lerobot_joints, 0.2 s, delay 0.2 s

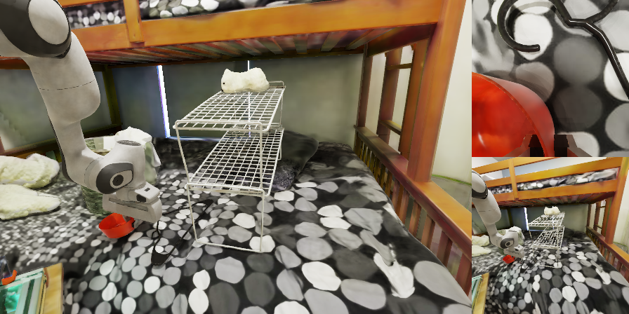R joints 36 27 11 -137 14 164 33, 327 362 45, -10 11 -99, 68 -72 -15, 7. Camera 251 -450 491, 50 82 -30, 85 -53 -4
{"j1.pos": 35.9, "j2.pos": 27.2, "j3.pos": 10.8, "j4.pos": -137.4, "j5.pos": 14.1, "j6.pos": 164.1, "j7.pos": 33.5, "grip.pos": 8}

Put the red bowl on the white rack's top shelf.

{"j1.pos": 35.5, "j2.pos": 18.4, "j3.pos": 10.9, "j4.pos": -139.2, "j5.pos": 14.2, "j6.pos": 156.9, "j7.pos": 34.4, "grip.pos": 2}
